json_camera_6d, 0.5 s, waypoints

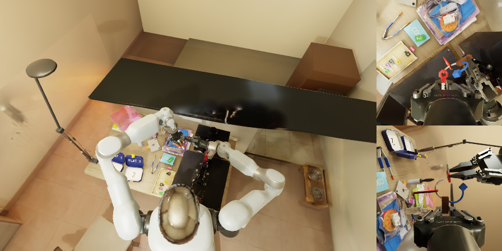R -20 92 1330, -90 -27 35, -6 -72 -70, 17. L -49 138 1265, 27 62 74, 79 -57 20, 12. Camera 1455, 1 -56 -83
{"right": {"position": [-0.020, 0.092, 1.330], "rotation": [-0.442, 0.643, -0.625, -0.056, -0.715, -0.697], "gripper": 0.017}, "left": {"position": [-0.049, 0.138, 1.265], "rotation": [-0.545, -0.532, 0.648, 0.795, -0.574, 0.196], "gripper": 0.012}}

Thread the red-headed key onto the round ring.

{"right": {"position": [-0.019, 0.091, 1.329], "rotation": [-0.441, 0.643, -0.626, -0.056, -0.716, -0.696], "gripper": 0.001}, "left": {"position": [-0.047, 0.141, 1.266], "rotation": [-0.540, -0.530, 0.654, 0.797, -0.571, 0.195], "gripper": 0.000}}
